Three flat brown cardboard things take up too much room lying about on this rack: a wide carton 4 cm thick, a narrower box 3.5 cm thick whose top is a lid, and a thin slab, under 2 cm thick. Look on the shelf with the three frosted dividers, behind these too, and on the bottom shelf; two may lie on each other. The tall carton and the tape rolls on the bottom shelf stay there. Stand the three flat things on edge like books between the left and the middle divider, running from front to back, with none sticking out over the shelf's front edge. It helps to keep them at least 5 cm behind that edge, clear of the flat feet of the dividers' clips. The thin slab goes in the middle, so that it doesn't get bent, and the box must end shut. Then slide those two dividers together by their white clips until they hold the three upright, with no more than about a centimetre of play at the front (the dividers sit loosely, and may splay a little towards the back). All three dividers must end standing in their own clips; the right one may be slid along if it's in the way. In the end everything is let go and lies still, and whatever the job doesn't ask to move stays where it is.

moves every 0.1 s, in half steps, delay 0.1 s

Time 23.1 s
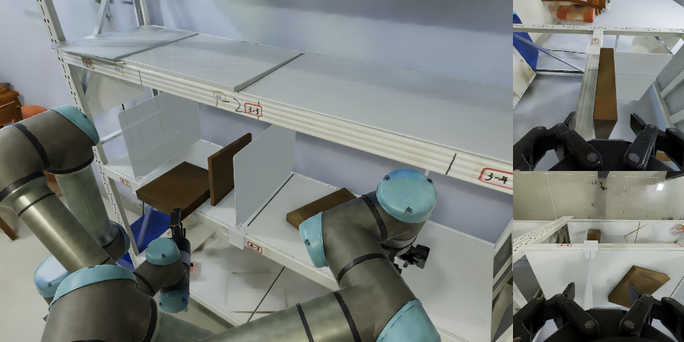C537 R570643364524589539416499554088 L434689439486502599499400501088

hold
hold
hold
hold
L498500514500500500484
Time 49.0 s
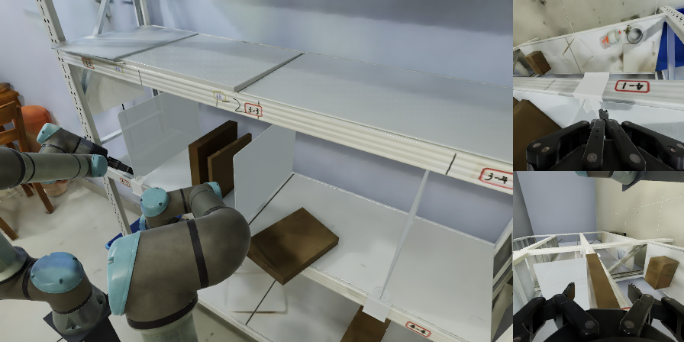C537 R491689400595516474488598514088 L377688500566570528436532570000

R482504533481488481500
R486504528485488486500
R488504521487492489500
R493504515494494495500
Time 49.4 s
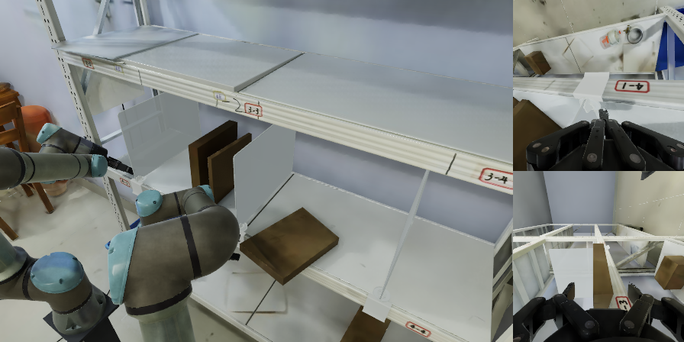C537 R488690406598501481499600501088 L377688500566570528436532570000

R495504506
R497502502
hold
hold
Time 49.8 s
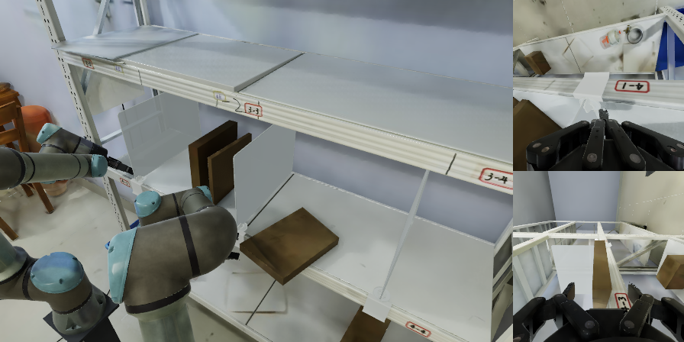C537 R488690407598500482500600500088 L377688500566570528436532570000

hold
R512502499500500500478
R523502498500500500478
R534500495500502500479
R534498495
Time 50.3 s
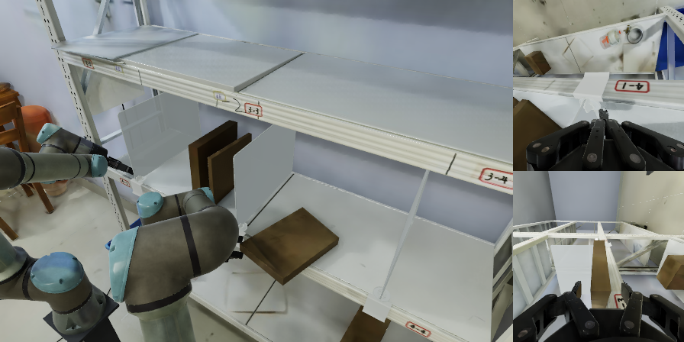C537 R491690406598500482500600500066 L377688500566570528436532570000

R534498495
R534498495
R534496495
R531496495
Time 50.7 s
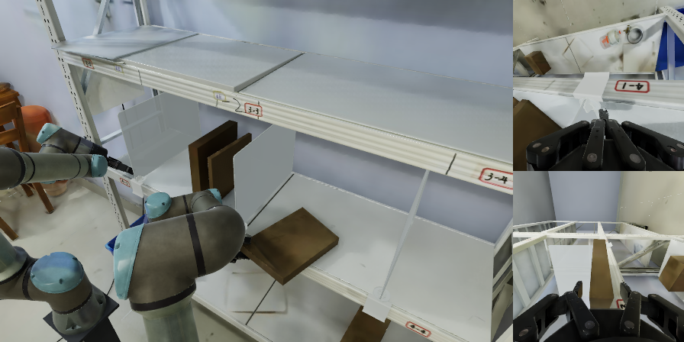C537 R497690405598500481500600500066 L377688500566570528436532570000

R518498497500502500460
R507498500500502500460
R500498500500502500460
R503500500500500500460
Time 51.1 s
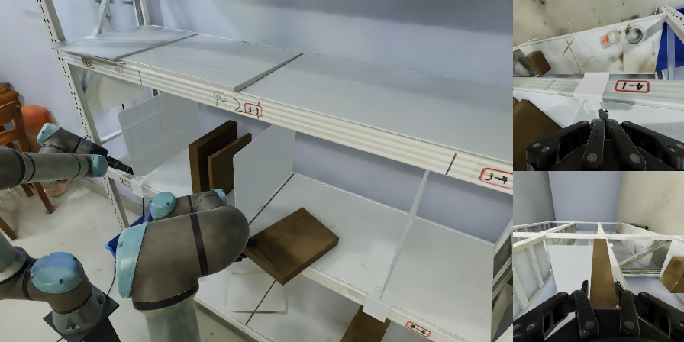C537 R499690405598500480500600500034 L377688500566570528436532570000

R502500499500500500467
R503500500500500500467
R500498500500500500467
hold
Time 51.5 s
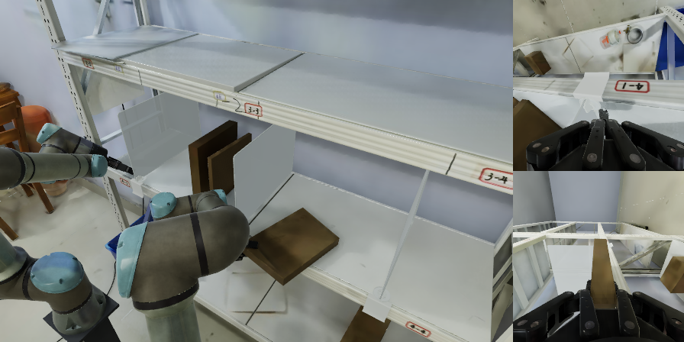C537 R499690405598500480500600500033 L377688500566570528436532570000

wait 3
R492458489
R485416476
R486426478
R496468491
hold
